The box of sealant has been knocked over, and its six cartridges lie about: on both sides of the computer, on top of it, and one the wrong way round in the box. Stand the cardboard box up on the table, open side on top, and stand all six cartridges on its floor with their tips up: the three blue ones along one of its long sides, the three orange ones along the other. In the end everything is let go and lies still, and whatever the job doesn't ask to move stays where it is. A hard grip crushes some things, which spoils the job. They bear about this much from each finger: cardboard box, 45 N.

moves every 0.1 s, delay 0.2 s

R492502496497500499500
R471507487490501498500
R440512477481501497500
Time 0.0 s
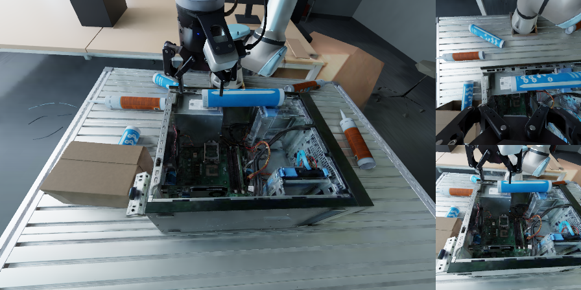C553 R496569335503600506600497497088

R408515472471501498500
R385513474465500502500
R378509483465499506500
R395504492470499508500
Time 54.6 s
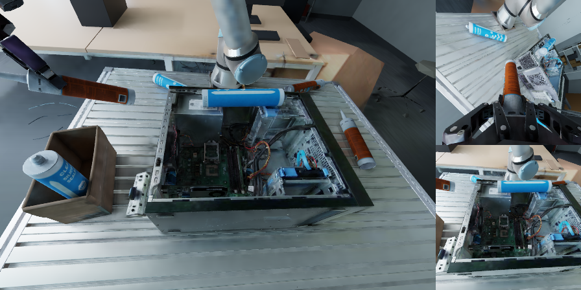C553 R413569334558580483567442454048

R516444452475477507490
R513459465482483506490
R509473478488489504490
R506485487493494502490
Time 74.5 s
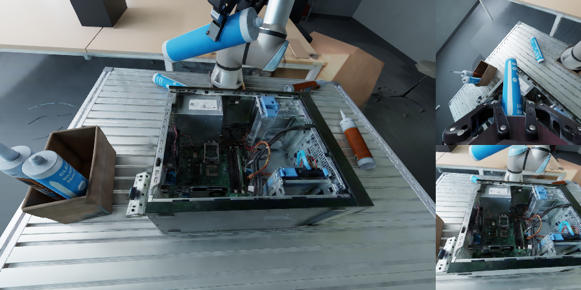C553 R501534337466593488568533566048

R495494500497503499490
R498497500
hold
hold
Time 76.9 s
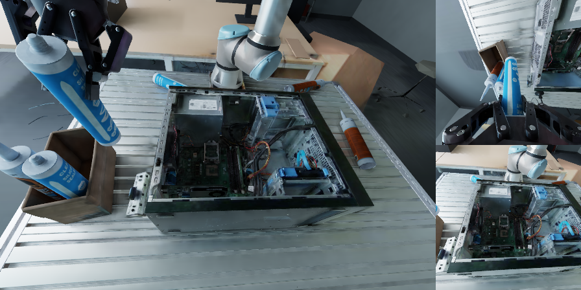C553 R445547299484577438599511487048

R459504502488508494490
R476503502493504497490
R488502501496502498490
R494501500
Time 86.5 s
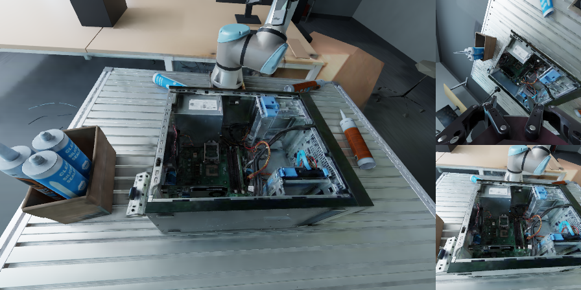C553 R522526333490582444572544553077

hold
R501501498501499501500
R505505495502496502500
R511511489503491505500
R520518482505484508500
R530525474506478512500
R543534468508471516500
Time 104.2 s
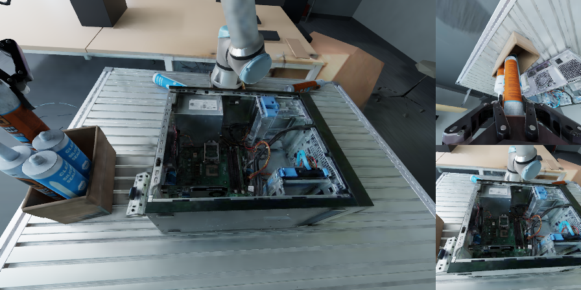C553 R422560299554567449569500572048

R501521498
R501521498
R501523497
R501524497
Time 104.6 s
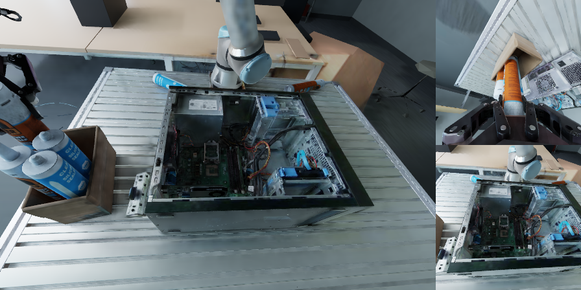C553 R422565299554567449569500572048

R501525497
R501526497
R501521498
R500521497
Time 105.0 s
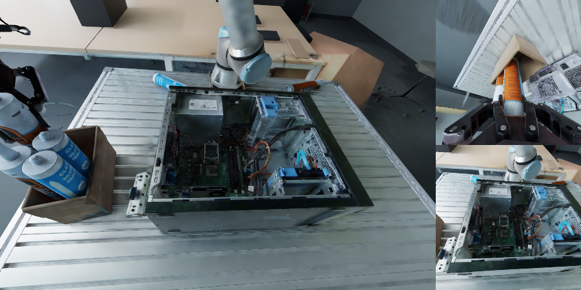C553 R422571299554567449569500572048

R500521495
R499522494
R499523493
R500523494
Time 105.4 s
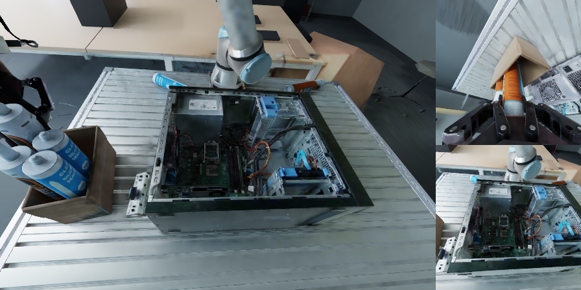C553 R421576298554567449569500572048

R500523496
R501519497
R501515498
R501511499
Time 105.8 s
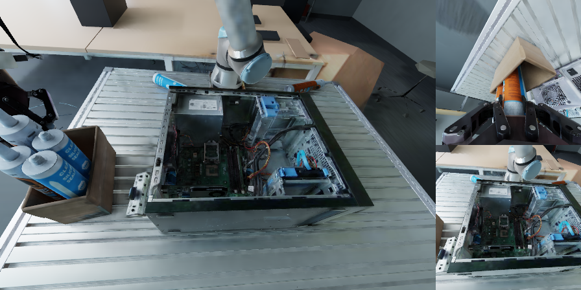C553 R421581297554567449569500572048

R501508499
R501506499499500499529
R501505499499500499529
R501504499499500500529
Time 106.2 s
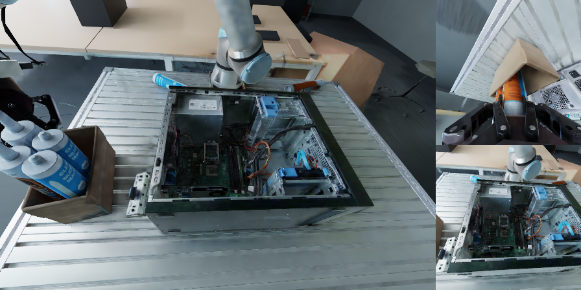C553 R421583297554567449569500572048

R501503500500500500529
R497498503500500500525
R494494507500500500509
R491490510
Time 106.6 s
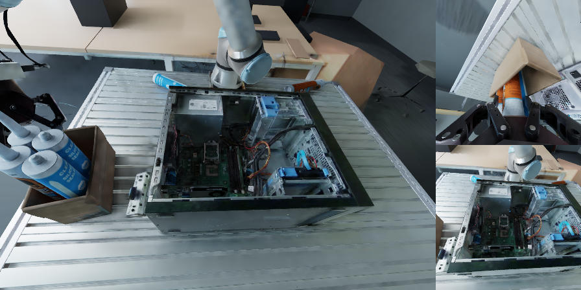C553 R421584297554567448569500572077

R489486511
R490487510
R490486510
R489485510
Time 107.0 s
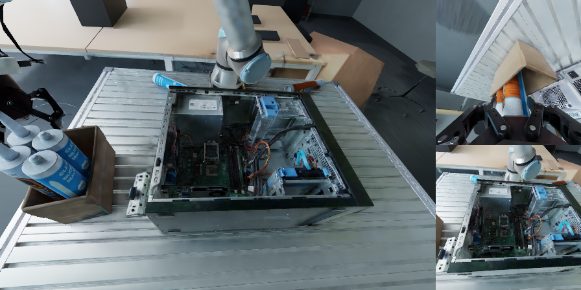C553 R419582299554566448570499572077

R488484511
R488483512
R490486510
R493489507
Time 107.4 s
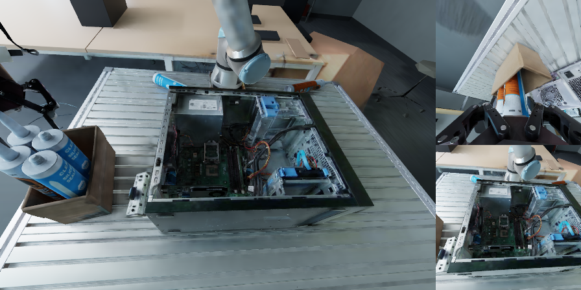C553 R416579301554566448570499572077

R496493505
R498496503
R499497502
R500498501
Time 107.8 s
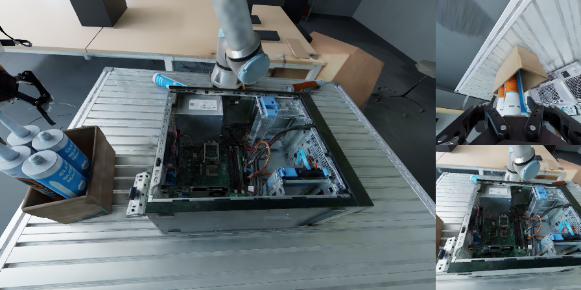C553 R415577303554566448570499572077

hold
hold
hold
hold
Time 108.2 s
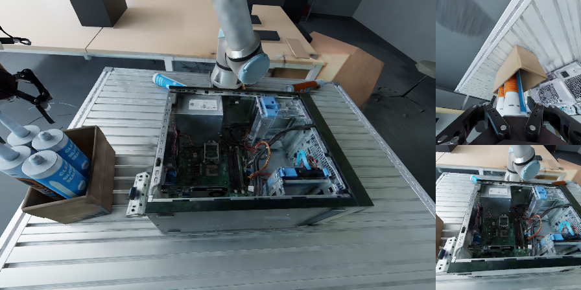C553 R414576303554567448569500572077

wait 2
R500501501501500499500
R499502505502502498500
R497503512505505497500
R495505521508509495500
R494507531512513492500
R494508540515516490500
R494510549518520488500
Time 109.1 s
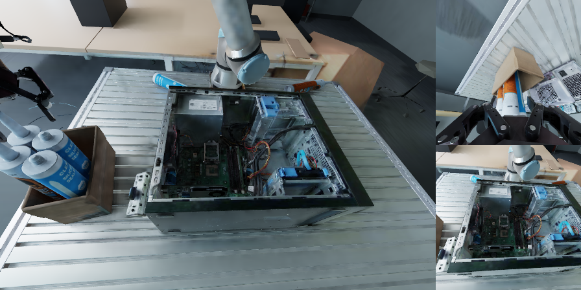C553 R414577306553567449573494568077

R494511558521523486500
R496513566524527484500
R498514572526530482500
R500515578528533481500
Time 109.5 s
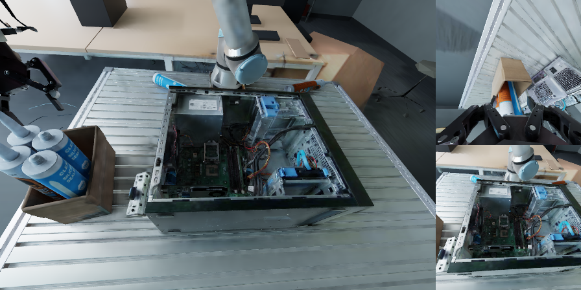C553 R412579319552570451582477553077

R504516582530535479500
R507516586531537478500
R512517589533539477500
R517517590534541476500
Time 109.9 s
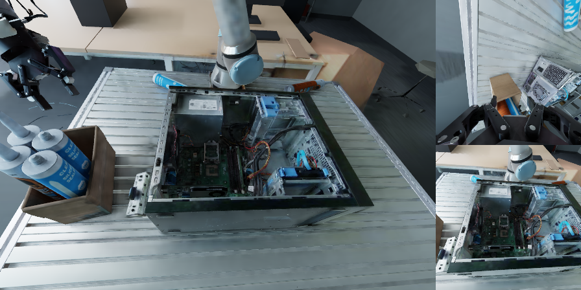C553 R412583337550573454586454521077

R522517591534542476500
R527517590535543475500
R531517589535544475500
R535517586535544475500
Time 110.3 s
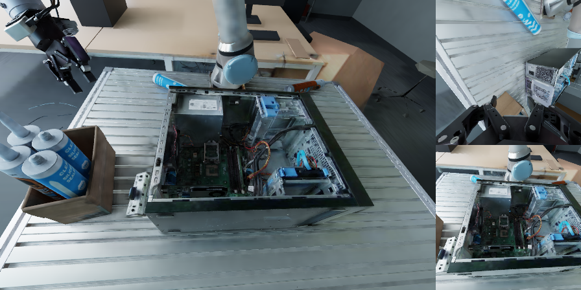C553 R416587359550576458575438477077

R539517583535544475500
R543516579535544475500
R546516574534543476500
R548515569533542476500
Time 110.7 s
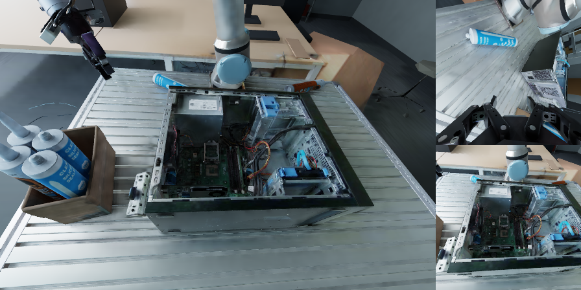C553 R425591380551577462545438436077

R549515563532541477500
R549514558531539478500
R548513552529537479500
R547512547527534481500
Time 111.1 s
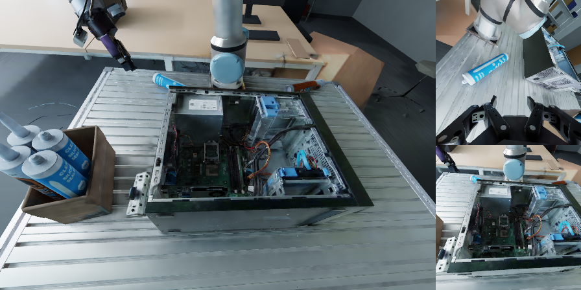C553 R436594396553577465507454411077

R545511541525531482500
R542510535523528484500
R539509530521525485500
R534508525518522487500
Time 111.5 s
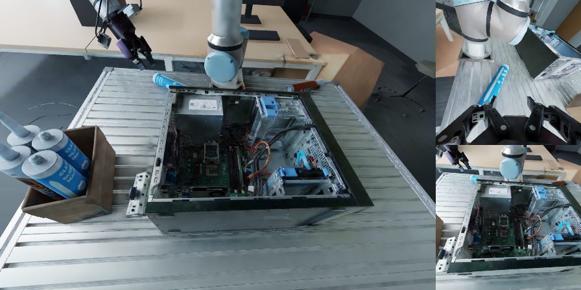C553 R447597408556576466475477406077

R529507520516519489500
R523505515512515491500
R516504511509511494500
R510502507506507496500
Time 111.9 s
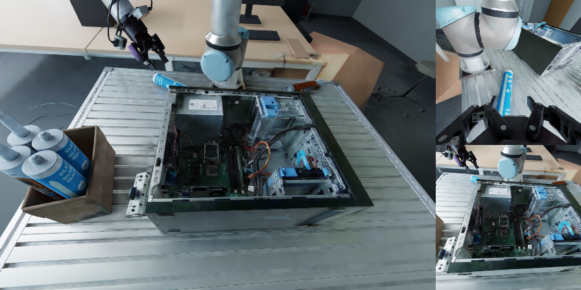C553 R455599413558575467457494410077

R506501504503504498500
R503501502
R502501501
hold
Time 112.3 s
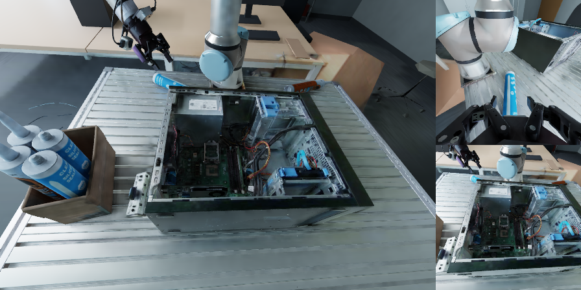C553 R457599415559574468452500412077

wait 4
R500506500
R500512500
R500517500
R500517500
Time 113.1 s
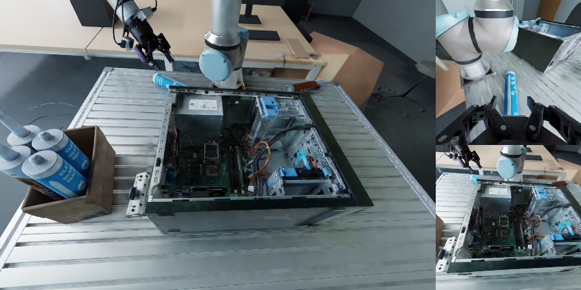C553 R458600415558574467451500413077

R500519500
R500521501
R500522501
R500520501
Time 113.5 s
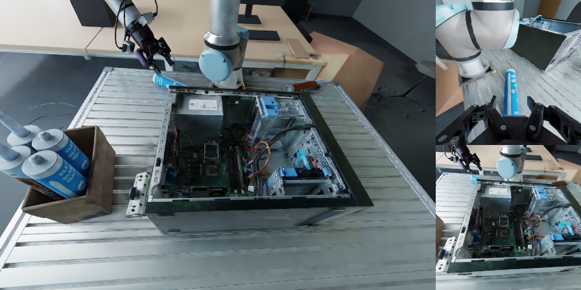C553 R458604415558574467451500413077

R500521501
R500521500
R501523500
R501520500
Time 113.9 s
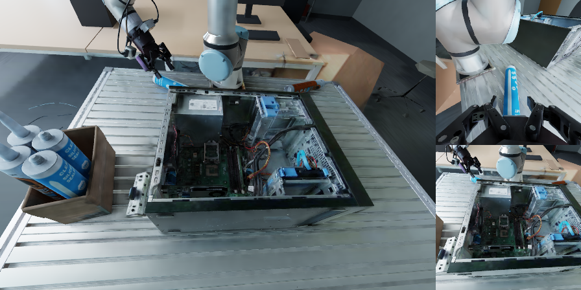C553 R458609416558574467451500413077

R501520500
R500521500
R500521500
R500520500
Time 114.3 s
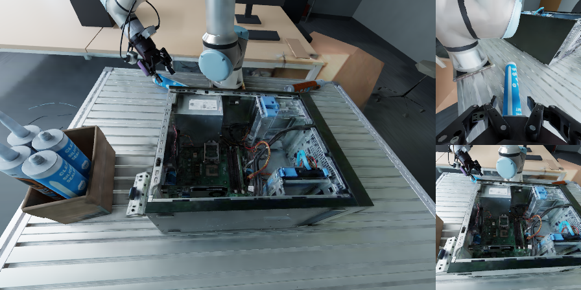C553 R458614416558574467451500413077

R500517500500501500490
R500514500500501500490
R500509500500501500479
R500505500500500499479
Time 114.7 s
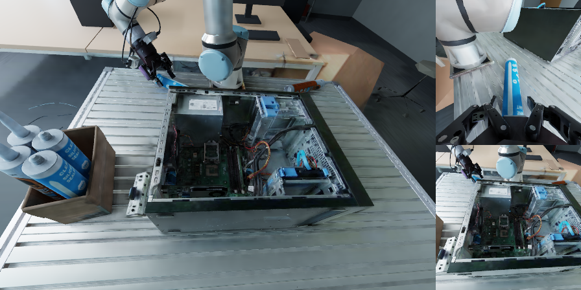C553 R458619416558575467451500413077

R500502499500500499477
R500500499500500499483
R500498500500500500482
R500497500500500500487
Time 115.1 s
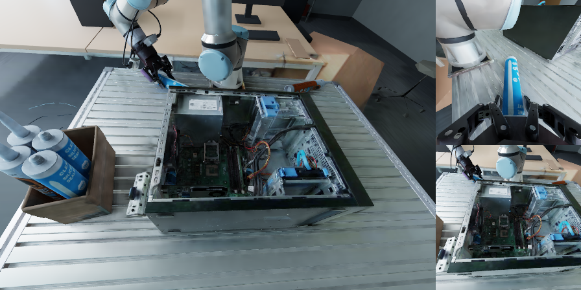C553 R458620416558574467451500413056

R500496500500500500484
R500495500500500500487
R500490500500500500489
R499485500500500500489
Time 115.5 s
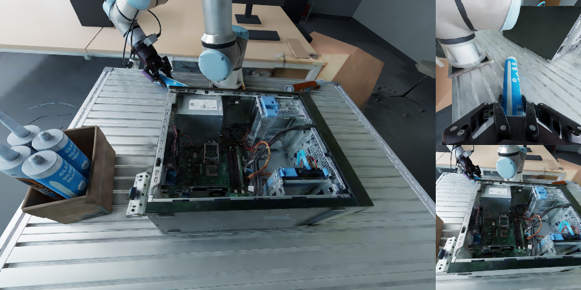C553 R458619416558574467451500413048

R499480500500500500489
R499477500
R499476500
R499479500
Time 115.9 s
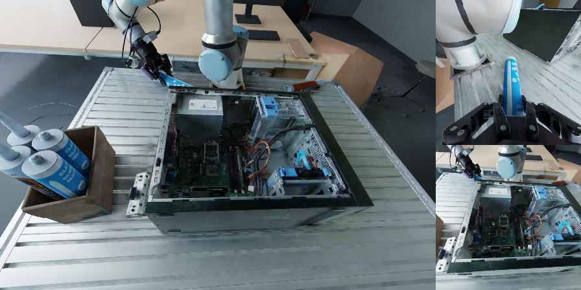C553 R458616416558574467451500413048

R499485500
R499491500
R499495500
R499497500
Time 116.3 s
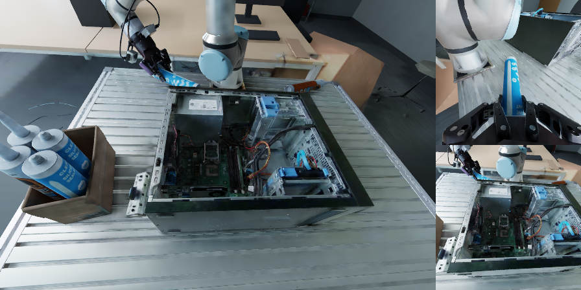C553 R458612416558574467451500413048

hold
hold
hold
hold
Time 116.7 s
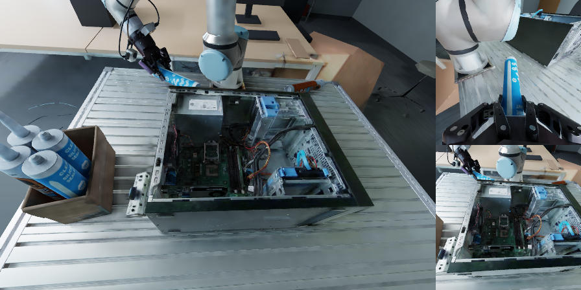C553 R458611416558574467451500413048

hold
R493498496499497504490
R473489484497490516490
R445472462493479532490
R418445433488466550490
R429449439489470544490
R422419410485459556490
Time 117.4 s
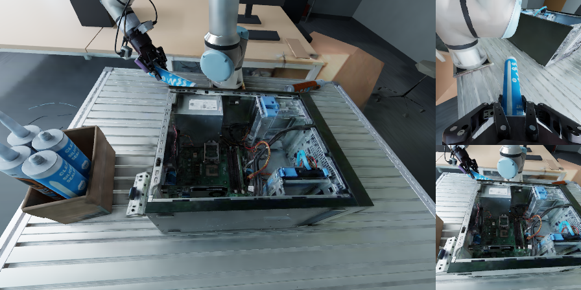C553 R450607411549582470461490408048

R445434428488468542490
R447402400484458553490
R464421421488467540490
R474389395484457550490
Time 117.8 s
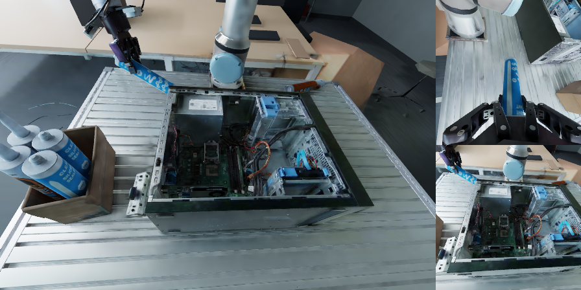C553 R432591392521593471498471404048

R485412419488467538490
R499389402485460544490
R504414426489470533490
R515405422488468535490
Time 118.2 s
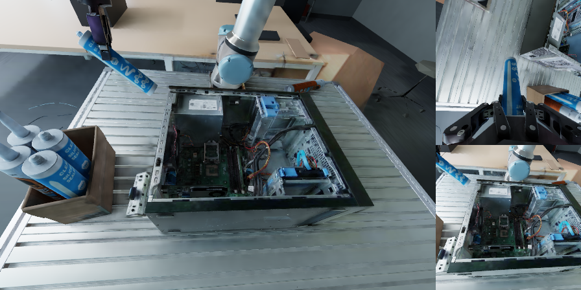C553 R426568370496593463539467414048

R518418435490473530490
R516438453492480522490
R512459470495487514490
R507477484497493508490
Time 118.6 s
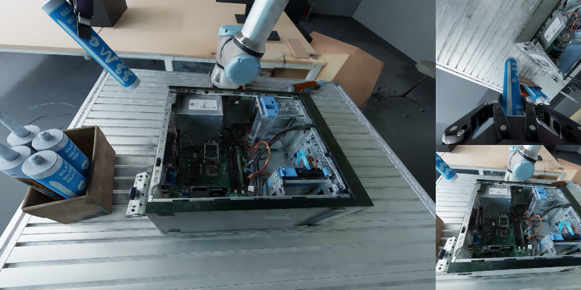C553 R429547352483586452567474430048

R503488492498496504490
R501494496
R500497498
hold
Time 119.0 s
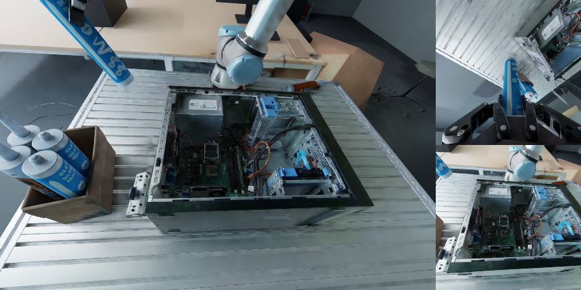C553 R430541348480583448573477435048

hold
hold
hold
hold
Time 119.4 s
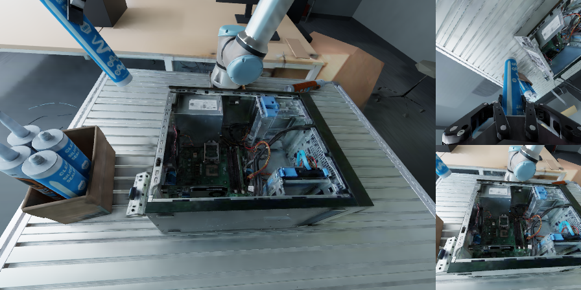C553 R430541348480583448573477436048

R497501496500499501490
R492503483499494505490
R486507463496488510490
R482510441494480515490
R482514422491474519490
R487519410490470522490
R493520407490469523490
